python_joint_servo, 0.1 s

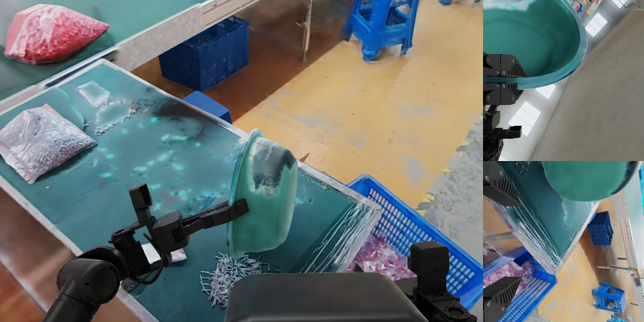R joints 33 -25 -18 -160 -57 64 -28, 365 -227 113, 79 14 -60, 16 -99 -2, 108. L joints -6 40 -12 -108 76 30 -44, 429 63 230, 27 -94 20, -78 -9 62, 6. Camera -26 47 862, 67 2 -74, 0 -100 -2
right.servo_j([0.569, -0.441, -0.312, -2.789, -0.997, 1.114, -0.482])
right.gripper.move(0.108)
left.servo_j([-0.100, 0.699, -0.201, -1.883, 1.325, 0.524, -0.776])
left.gripper.move(0.006)

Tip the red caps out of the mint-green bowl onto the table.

left.servo_j([-0.094, 0.683, -0.196, -1.834, 1.345, 0.514, -0.827])
left.gripper.move(0.000)
